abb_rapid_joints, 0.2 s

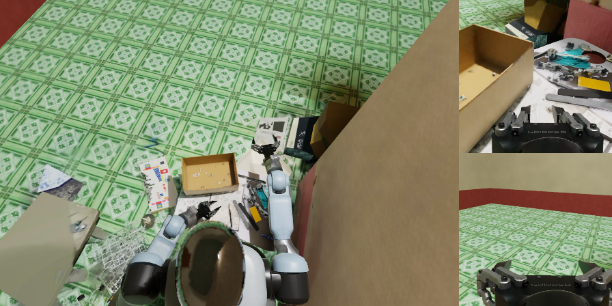R joints -52 81 29 98 6 -28 -7, 665 -209 260, 95 15 -26, 16 -99 2, 104. L joints 80 -65 -13 -114 3 27 31, 336 25 89, 48 -63 -61, -79 -61 1, 35. Camera 25 -34 1378, 43 0 -90, 0 -100 0
T_ROB_R: MoveAbsJ [-51.6,81.1,29.2,97.7,5.8,-27.9,-7.1], vmax, fine, tool0;
T_ROB_R: g_MoveTo 103.6;
T_ROB_L: MoveAbsJ [80.4,-64.7,-13.0,-114.5,3.1,27.1,30.5], vmax, fine, tool0;
T_ROB_L: g_MoveTo 34.8;

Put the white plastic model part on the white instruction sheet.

T_ROB_L: MoveAbsJ [84.0,-62.6,-16.2,-118.2,1.4,26.5,31.3], vmax, fine, tool0;
T_ROB_L: g_MoveTo 40.2;
